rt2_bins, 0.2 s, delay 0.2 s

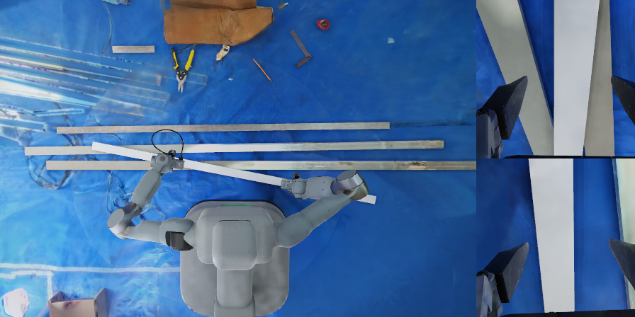R 143 -324 72, 1 1 -100, 98 -18 1, 75. L 271 343 83, 0 -1 -100, -98 18 0, 75. Camera 387 -6 2408, -5 -1 -100, -1 -100 1

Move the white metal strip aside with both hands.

0 124 128 127 128 128 128 65 126 127 128 128 128 128 64
